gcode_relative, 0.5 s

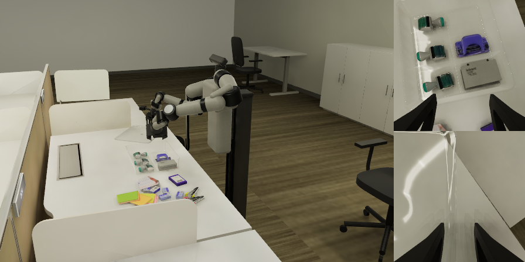R 331 -598 28, 33 -26 -91, -58 -81 2, 32. L 430 132 200, -12 -63 -77, -98 18 1, 56. Base. Camera 771 1770 845, -30 -89 -34, -95 32 0

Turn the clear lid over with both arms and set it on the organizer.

T1 G91 G1 X-1.9 Y-0.3 Z-12.9 A0.2 B0.1 C-0.2 S0.0
T2 G91 G1 X0.0 Y0.0 Z0.0 A0.0 B0.0 C0.0 S55.2
